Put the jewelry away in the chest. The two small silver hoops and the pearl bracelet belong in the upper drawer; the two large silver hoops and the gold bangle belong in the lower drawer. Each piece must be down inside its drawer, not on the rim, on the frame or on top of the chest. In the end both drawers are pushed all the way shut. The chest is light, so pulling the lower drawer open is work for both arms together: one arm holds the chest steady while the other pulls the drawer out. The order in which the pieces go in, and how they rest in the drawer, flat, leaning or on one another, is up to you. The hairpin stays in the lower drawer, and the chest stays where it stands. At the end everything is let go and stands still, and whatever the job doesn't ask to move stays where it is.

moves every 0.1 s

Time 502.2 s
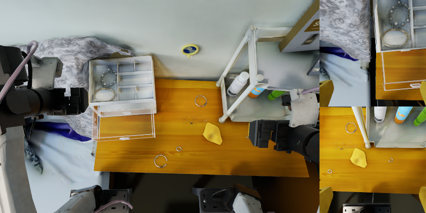C570 R570628283499588547600501501094 L434629303502590544600498499094

R513506502502494497460 L506500515501497503460
R526513503504489494460 L512499531502493506460
R524534501502481492460 L518512549504484513460
R514550497499474492476 L517522559507474520470
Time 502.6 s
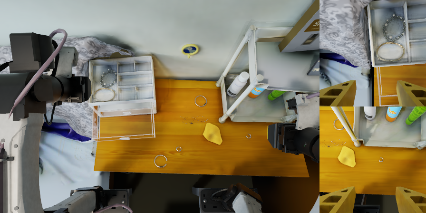C570 R578636282501589545600496506038 L442631315495588547600505501036

R509564497492470494489 L512536556508468522483
R512568500489469495500 L504548552507465522500
R513572512489475497500 L493550539506472517500
R512575520490481499500 L488546528506481511500
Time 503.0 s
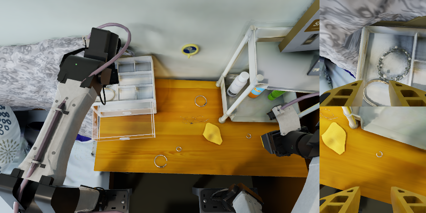C570 R584660284494594534595495531032 L449649333468582548594522525026

R507576523490486500500 L487537511504488506500
R503575523490489500500 L491532503502493504500
R499568518492492500500 L493521500501495503500
R498562512493494500500 L495511499500497502500
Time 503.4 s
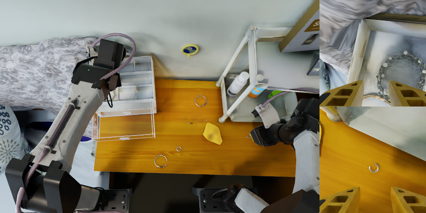C570 R587685293491597525591498541032 L447659334463580547592525531026

R497550504495496500500 L496502501501497502500
R497542500497498501500 L497501501501498502500
R496525498 L497500501501498502500
R496512499 L497501501
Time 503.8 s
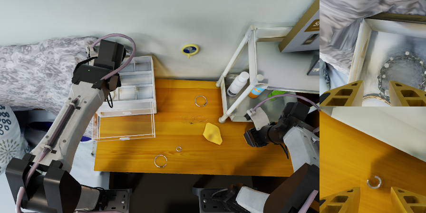C570 R587698293490597521591500542032 L446659334462579548591525532026

R497504501 L498501501
R498503501
R497503501
R497503501
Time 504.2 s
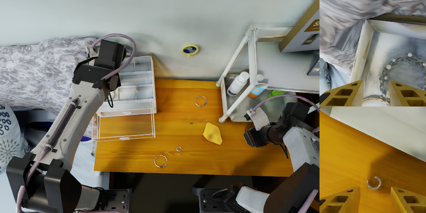C570 R587698293490597521591500542032 L446659335460579547591526533026

R497502500
R498501500
hold
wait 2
R499507500500499500500 L501509499
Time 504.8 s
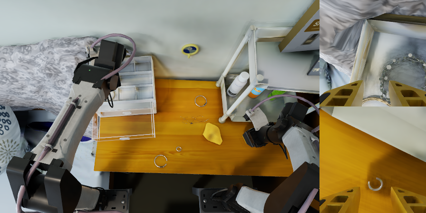C570 R586699293490597521590500543032 L446659335460578548591526533026

R499515500501498500500 L502517498501500499500
R498517497499498501500 L501521496
R496515494498499502500 L501518497
R496510494497500502500 L501513498499501499500
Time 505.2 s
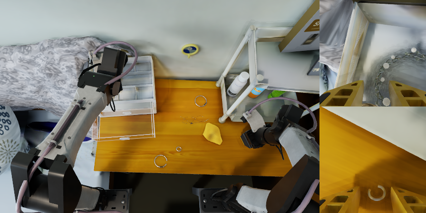C570 R586703293490597521590500544032 L446666334460578548591526534026

R495509492497500503500 L501512497498501500500
R494511490496500503500 L501513496497501500500
R493513488495500504500 L501516494495501500500
R493513488495500504482 L502516493494501500474
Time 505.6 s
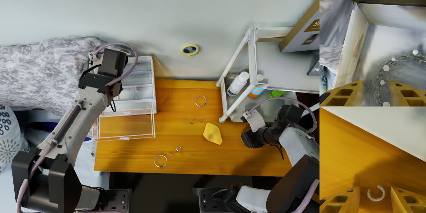C570 R586703293490597521589499545027 L445667335459577549590526534016

R493513488495501504482 L502516493494501500474
R493511486494501504491 L501513494494501499494
R493511486494501504500 L502513494494501499500
R493511486494501504500 L502513494494501499500
R493511486494501504500 L502513494494501499500
R497498493497501502506 L502498497497501498496
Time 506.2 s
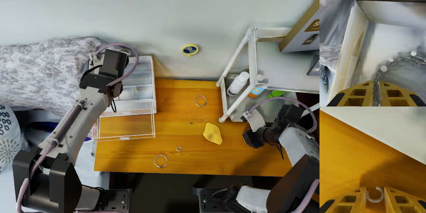C570 R586703293490597522589499545018 L445667335458577548590527535004

R500485499500501501500 L503484500500501497496
R501477500 L503474500500501497496
R504468504 L503465504502501497496
R507466511505501497500 L503462508505501497496
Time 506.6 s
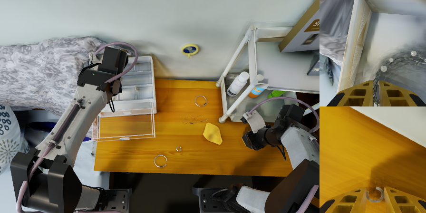C570 R584701290487598517589504545018 L445666331459581542590529532004

R508469512506501497500 L502460511508501498497
R506478509504501498500 L501468509507500499497
R505484507504501498500 L500474508507500499497
R505487507504501498500 L500477508507500499497
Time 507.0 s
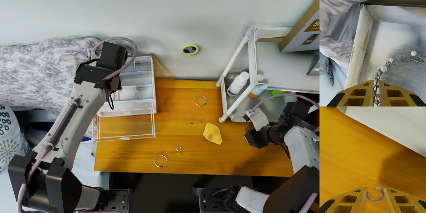C570 R585696292488598519589502545018 L446661332460581543591528532004

R505487506504501498500 L500478508507500499497
R504488506503501499500 L500478508507500499497
R504488506503501499500 L500478508507500499497
R504490506503501499500 L500481506506500499497
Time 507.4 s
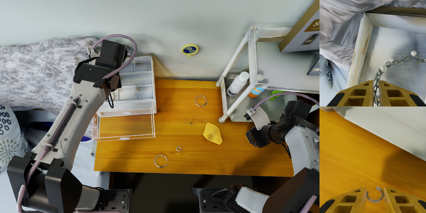C570 R586694293489597520589501545018 L446659333460580545591527533004

R503493503 L499486503504500499497
R501497501 L499490501
L500491500
L500493499
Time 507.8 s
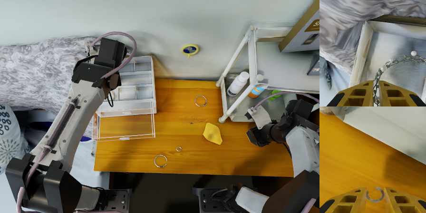C570 R586693293490597521589499545018 L446657334461579547591525533004

L500495499
hold
hold
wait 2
L503495488506502498497
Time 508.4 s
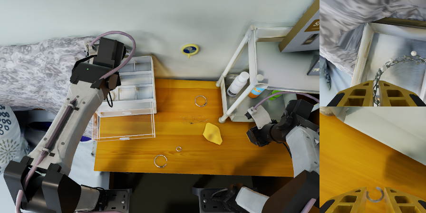C570 R586693293489597522589500545018 L446655334462578549591524533004

L506488476513504495497
L507487452510506493497
L510492437504508493497
L513507431500510493497
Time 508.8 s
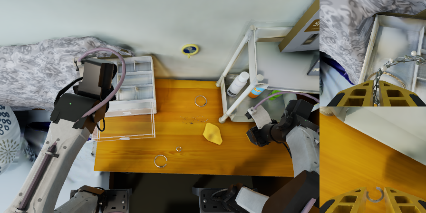C570 R586693293489597522589500545018 L447647318471573562594512531004

L514519430498510492497
L513540440486507494497
L513555451476504496497
R499484496502500501500 L511569476471502497497
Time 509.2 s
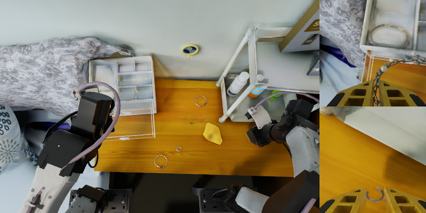C570 R585692293489597521589501545018 L450654299479581555597510522004

R497468492503500501500 L508576492470501497497
R497444491507499501500 L504567500475501498497
R498430491510498502500 L501556501481501498497
R493425488512497502500 L500544498488501499497
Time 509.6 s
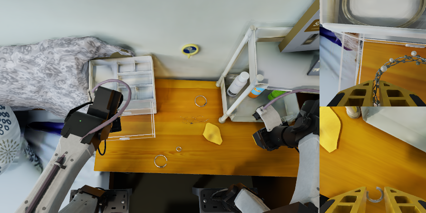C570 R583673287486596524590502543018 L452671300481591536597513518004

R488426487513496502500 L499540495492501500497
R468443481513487500500 L498532493493500500497
R452458477514478497500 L497524492493500501497
R437477473512472495500 L497518493494500501516
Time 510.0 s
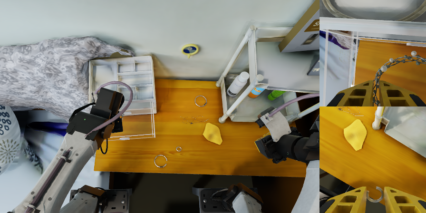C570 R574655280484593534586497550018 L452675300482592534598512517004

R429487473511469494500 L497517493495500501516
R425497474509470494500 L502501498494500501511
R426505474504474494500 L506486502492500501500
R431508487501484493500 L508461500494501499500
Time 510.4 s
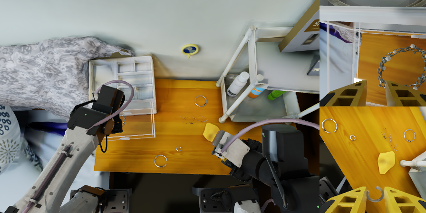C570 R545647271471587540550478584018 L452675298480594527597516516019

R435509500499494492500 L510441500500501497500
R438510518497504490500 L501453475505504493500
R437507531498508490500 L491470454509506490500
R435502541500506492500 L480492438511508490535
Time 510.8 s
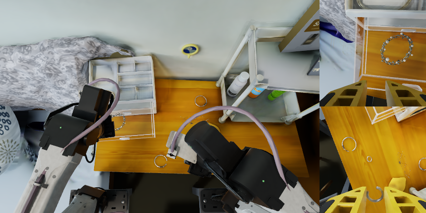C570 R519649272471591530533480592018 L452658292487594533599509514019

R435500544501503493500 L473513434509509492535
R435498545501499494500 L478523447506509496516
R433499545501496494500 L485523460505510499500
R432501544501494494500 L496517479502511499500
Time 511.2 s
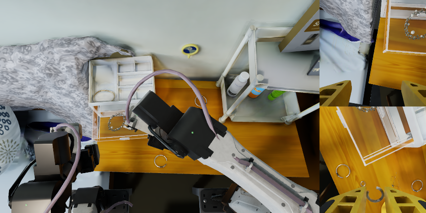C570 R494648289477593527531481593018 L439659272492587548599501515053

R433503542500492493500 L503513490499510499500
R442522533498488491500 L507510498497509498500
R448539526496484490500 L506509498497505498500
R468561510493482488500 L504509498497503499500
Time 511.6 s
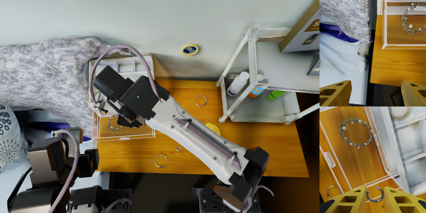C570 R477652301481595523523482595018 L440660271495587549600501509053

R482573498491480488500 L503509498497502499500
R492566492492482490500 L502506498
R498560490493485491500 L502503499
R499552493495490493500 L501502500
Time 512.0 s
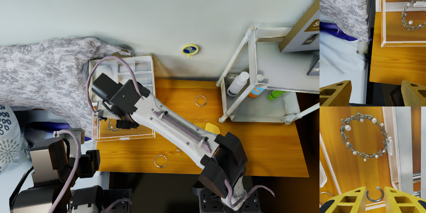C570 R472671302486598512507489599018 L440662271496588548600501507053

R500546494496493495500
R501535494497495495500
R503526494498496495500
R502520496498497496514
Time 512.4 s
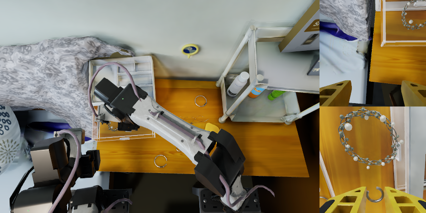C570 R472677301487599510504490599021 L440662271496588547600501507053

R502518496499497496512
R502518496499497496506
R502518496499497496500
R502515496499498497500
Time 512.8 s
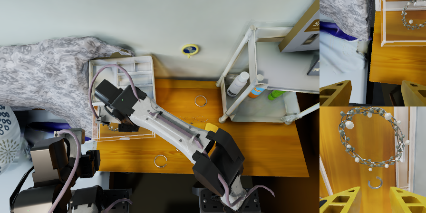C570 R472680300488599509502491600030 L440662271496588547600501507053

R501510498
R505489502502499501500
R508471506504500503500
R518449508507500507500
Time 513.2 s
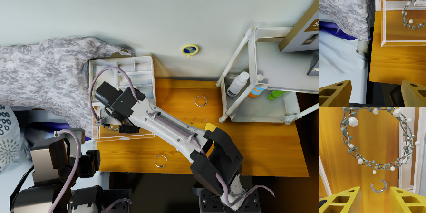C570 R473680299489599508500492600030 L440662271496588547600501507053

R526426511510501512500
R538425505509515516500
R549440496505528516500
R558469482498540515500
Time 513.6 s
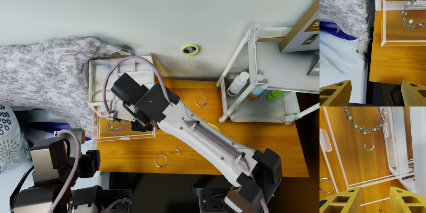C570 R483662299479596518509484598030 L440662271496588547600501507053

R562486476495547516500
R566498470490549509500
R566503467486549503500
R555522471483549498500
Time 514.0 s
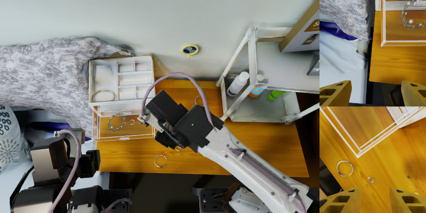C570 R506663287483597517555495583030 L440662271496588547600501507053

R546538476483550494500
R531554484484551493500
R521562490486552492500
R512561497490544493500
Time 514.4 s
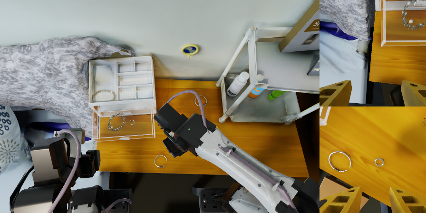C570 R514683280497600504586501552030 L440662271496588547600501507053

R510556498492535494500
R507542500496524497500
R506534501499516499500
R505519502500510500500
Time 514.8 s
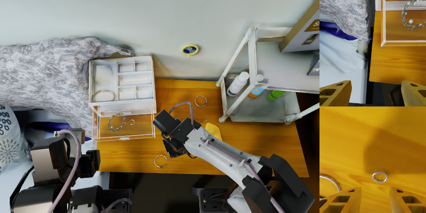C570 R515698279501600500594499533030 L440662271496588547600501507053

R505507502500507499500
R503499504501506500500
R502498504501505500500
R502498504501505500500
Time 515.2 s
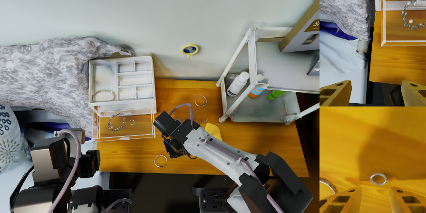C570 R516699278502600499595499532030 L440662271496588547600501507053

R502498504501505500500
R502498504501504501500
R501498503
R500498502
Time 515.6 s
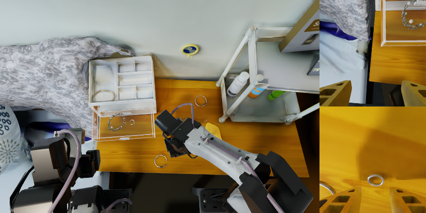C570 R517699279502600499596499528030 L440662271496588547600501507053

R499498501
R499498501
R499498501
R499498501
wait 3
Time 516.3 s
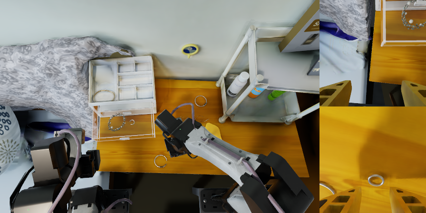C570 R516699279501600499596499528030 L440662271496588547600501507053

hold
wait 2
R500506500
R501512501
R504515497
